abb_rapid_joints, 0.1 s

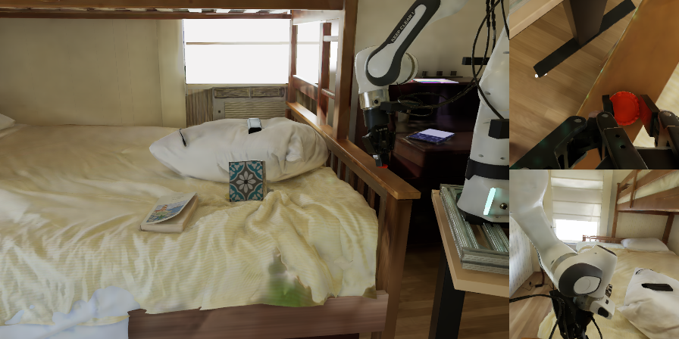R joints -17 -13 -6 -162 6 134 11, 273 -94 218, -21 20 -96, 61 79 3, 30. Camera 313 1199 590, 26 -91 -31, -96 -28 1
MoveAbsJ [-17.2,-12.5,-6.1,-161.8,6.0,134.0,10.6], vmax, fine, tool0;
g_MoveTo 30.0;

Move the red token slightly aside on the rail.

MoveAbsJ [-17.7,-8.1,-6.0,-160.0,4.2,135.6,10.7], vmax, fine, tool0;
g_MoveTo 0.1;
